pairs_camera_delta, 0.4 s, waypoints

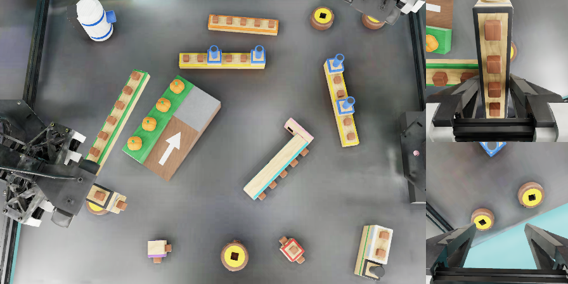R 294 -267 707, 1 20 98, -86 -50 12, 60. L -238 71 633, 22 32 92, -40 89 -21, 30. Camera 774, -4 -25 -97

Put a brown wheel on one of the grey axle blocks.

R: position x=+74 y=-31 z=+92 rotation rx=-3.4 ry=-5.0 rz=-29.6 grip=+1 | L: position x=-4 y=-2 z=+0 rotation rx=-0.2 ry=+0.3 rz=-0.4 grip=-30
